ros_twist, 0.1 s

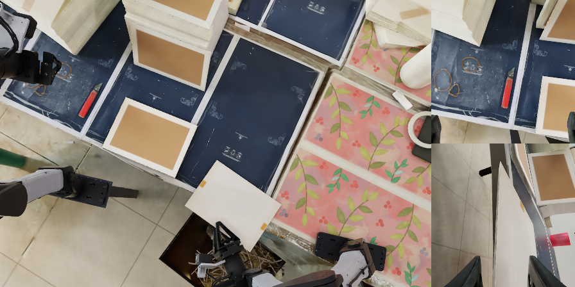R -22 -30 9, 77 59 -23, 37 -13 92, 36. L 269 462 312, 46 0 -89, -1 -100 0, 98. Camera 50 -6 1062, 16 4 -99, 22 -97 0

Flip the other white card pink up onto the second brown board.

right_twist: {linear: {x: -0.012, y: 0.012, z: -0.006}, angular: {x: 0.07, y: 0.11, z: 0.02}}
right_gripper: {position: 0.000}
left_twist: {linear: {x: 0.000, y: 0.000, z: 0.000}, angular: {x: 0.00, y: 0.00, z: 0.00}}
left_gripper: {position: 0.098}
